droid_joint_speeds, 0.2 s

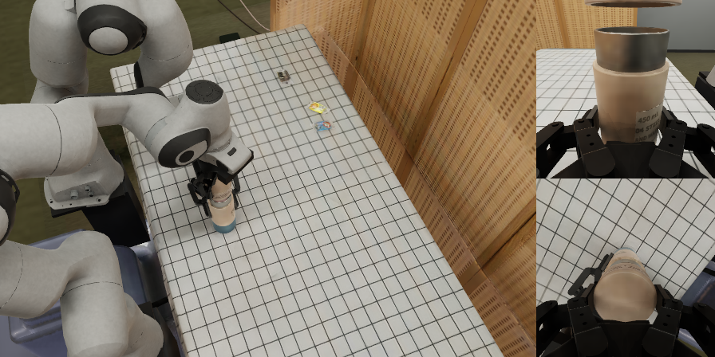R joints -2 -29 41 -154 24 129 33, 300 -13 205, -1 0 -100, -85 -52 1, 61. L joints -21 20 12 -156 -98 101 130, 301 -11 81, 1 -97 -26, -100 -1 0, 60. Camera 198 -645 1218, 18 51 -84, 94 -34 0

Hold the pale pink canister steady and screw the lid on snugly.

[-0.01, 0.06, 0.04, -0.03, 0.00, 0.09, 0.01, 0.75, -0.01, 0.01, 0.01, 0.00, 0.00, -0.01, 0.00, 0.76]
